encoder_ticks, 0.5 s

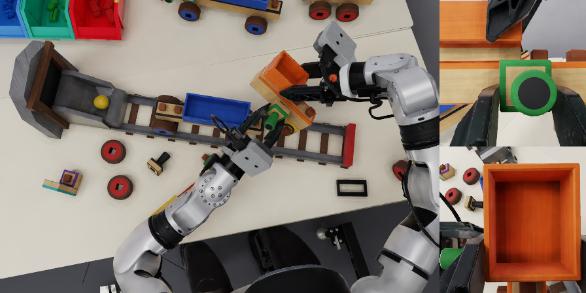R joints -92 -61 53 34 67 61 57, 369 -102 219, 31 77 -56, 73 -57 -39, 52. L joints -47 32 -43 -20 -27 18 6, 328 -67 187, 65 -75 9, -69 -63 -36, 31. Camera 138 62 822, 23 -4 -97, -17 -98 0
1003,1349,2648,2432,2809,2745,2699,52,1517,2410,1557,1824,1737,2252,2117,31

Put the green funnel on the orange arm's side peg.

1001,1353,2640,2424,2829,2753,2706,11,1511,2394,1546,1868,1745,2239,2113,0
